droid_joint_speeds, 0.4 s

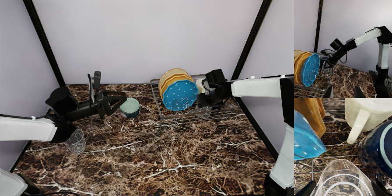R joints 18 106 70 -20 9 8, 448 -291 93, 57 1 -82, 8 -100 5, 72. L joints -33 80 33 61 40 -20, 262 99 296, 28 -95 17, -95 -24 21, 31. Camera -179 20 667, 76 -1 -65, -1 -100 0

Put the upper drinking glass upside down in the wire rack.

[0.00, 0.00, 0.00, -0.02, -0.01, 0.01, 0.07, 0.00, 0.00, 0.00, 0.00, 0.00, 0.00, 0.65]
